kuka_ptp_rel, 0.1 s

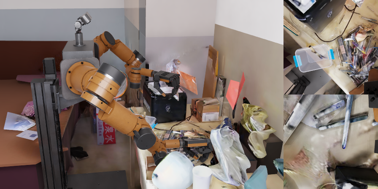R joints 141 -92 -69 14 10 -57 -40, 606 -245 9, 11 -15 -98, -85 51 -17, 13, tips -96 -83 139, -82 -93 138, -56 -107 137, -37 -90 43, -19 -109 34. L joints -127 -62 -27 105 -142 51 -87, 472 89 303, -10 -25 -96, 99 -1 -10, 31, tips -98 79 145, -91 110 149, -67 125 144, -37 90 42, -18 109 36. Camera 32 -1706 984, 13 93 -34, 99 -14 0

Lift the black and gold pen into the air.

R: PTP_REL {A1 0.00, A2 -0.01, A3 -0.14, A4 0.01, A5 0.10, A6 -0.06, A7 0.01}
R: GRIP(12.4)
L: GRIP(30.7)
